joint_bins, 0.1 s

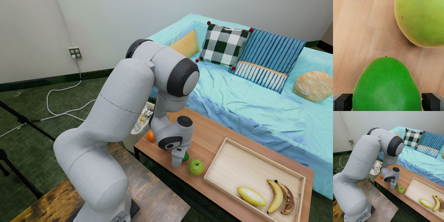R joints -3 43 4 -142 29 186 85, 401 -33 36, 0 -1 -100, -93 -37 0, 77. Camera -42 -296 901, 53 45 -72, 66 -75 2

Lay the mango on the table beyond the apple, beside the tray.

128 127 128 127 128 127 128 255
